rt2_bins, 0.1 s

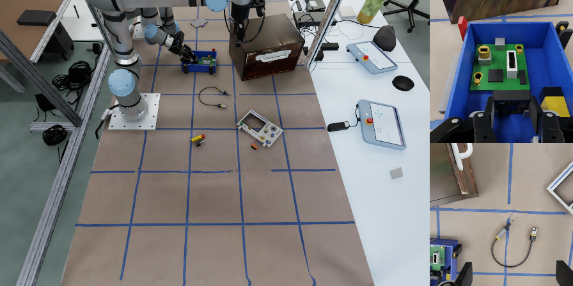R 538 -232 342, -3 -2 -100, 5 -100 2, 88. L 315 4 40, 79 -5 -62, -6 -100 1, 42. Camera 436 -1136 1006, 0 49 -87, 100 -1 0

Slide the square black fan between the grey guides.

0 128 128 128 128 128 128 0 128 128 128 128 128 128 237
